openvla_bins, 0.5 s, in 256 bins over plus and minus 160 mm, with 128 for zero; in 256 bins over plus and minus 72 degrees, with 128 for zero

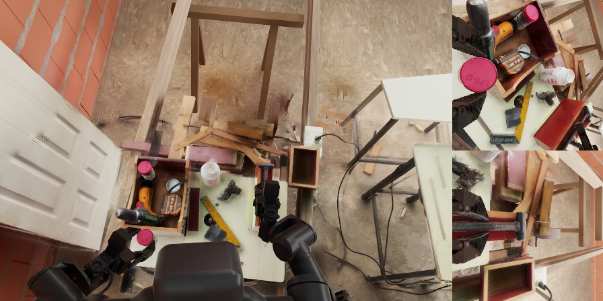R 147 134 1261, 6 -41 91, 100 9 -3, 19. L -264 285 1106, 37 -20 91, 80 57 -20, 55. Camera 1348, 2 -39 -92

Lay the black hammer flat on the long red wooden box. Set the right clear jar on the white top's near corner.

128 129 131 128 127 127 121 127 159 165 127 133 139 109
